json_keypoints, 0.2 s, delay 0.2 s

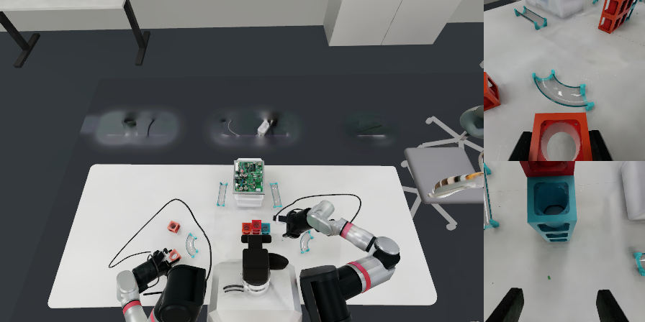R 309 -169 133, 5 47 -88, 99 -10 0, 66. L 186 372 77, 58 -62 -53, -73 -68 0, 45. Camera -89 17 1425, 51 2 -86, 0 -100 -2
{"right": {"points": [303.6, -225.9, 238.4, 266.6, -164.9, 132.7, 352.2, -173.9, 132.6]}, "left": {"points": [117.0, 446.0, 141.0, 162.7, 349.6, 77.2, 209.9, 394.0, 76.9]}}

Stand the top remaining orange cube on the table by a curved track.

{"right": {"points": [303.6, -226.0, 238.3, 266.5, -164.9, 132.7, 352.5, -174.0, 132.5]}, "left": {"points": [116.1, 446.2, 130.3, 166.9, 354.2, 66.7, 204.7, 390.1, 66.4]}}
